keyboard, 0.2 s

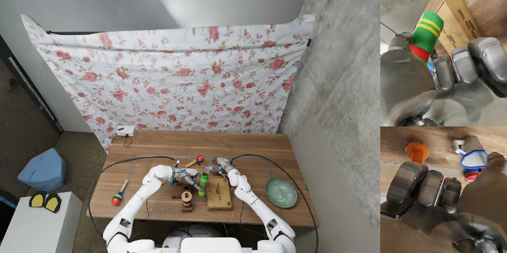R 170 1266 742, -40 91 11, -32 -2 -95, 68, tips -67 -124 236, -64 -205 236, -29 -144 135, -8 -146 131, 11 -151 124. L 75 1119 519, 51 56 -66, 37 55 75, 34, tips -68 146 223, -72 195 225, -32 151 125, -12 153 123, 9 160 116. Camera 1332, 0 75 67, 100 0 0

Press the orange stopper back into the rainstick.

R> d26 r5 w9 i1 j2 x9 thumb 2 -3 0 index 2 4 0 L> x34
